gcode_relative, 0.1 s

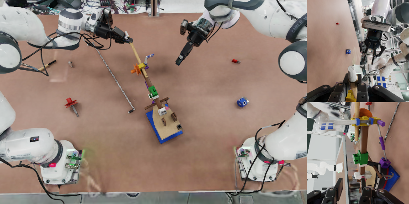R 405 -107 266, -73 59 -35, 36 -11 -93, 34. L 535 136 269, -31 -93 -19, -22 -12 97, 15. Camera -85 18 1042, 34 0 -94, -1 -100 -1

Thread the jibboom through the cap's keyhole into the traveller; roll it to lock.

T1 G91 G1 X0.1 Y0.0 Z0.4 A0.0 B0.0 C0.0 S33.6
T2 G91 G1 X0.0 Y0.0 Z0.0 A0.0 B0.0 C0.0 S0.1
